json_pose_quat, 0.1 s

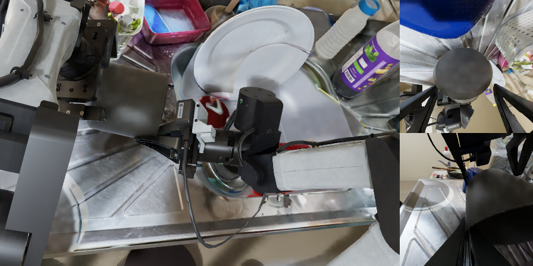R 322 -46 69, 30 90 -31, 95 -26 15, 6. L 384 24 122, 12 -61 -79, 93 -21 31, 98. Camera 2 203 695, 42 -45 -79, -21 -89 40
{"right": {"position": [0.322, -0.046, 0.069], "rotation": [0.304, -0.617, -0.525, -0.501], "gripper": 0.006}, "left": {"position": [0.384, 0.024, 0.122], "rotation": [0.298, 0.767, 0.552, -0.135], "gripper": 0.098}}

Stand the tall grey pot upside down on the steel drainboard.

{"right": {"position": [0.321, -0.046, 0.069], "rotation": [0.305, -0.617, -0.525, -0.501], "gripper": 0.000}, "left": {"position": [0.380, 0.013, 0.103], "rotation": [0.289, 0.769, 0.552, -0.141]}}
